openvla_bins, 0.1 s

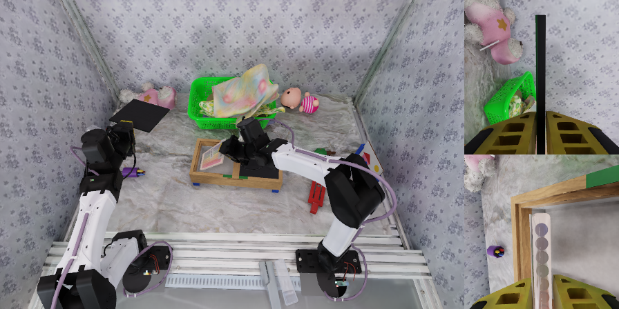R -31 -11 893, -65 2 76, 68 46 57, 11. L -321 -90 784, 3 -69 73, 13 -72 -68, 6. Camera 869, -1 -56 -83

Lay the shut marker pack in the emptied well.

128 129 129 128 128 128 0 128 128 128 128 128 128 0
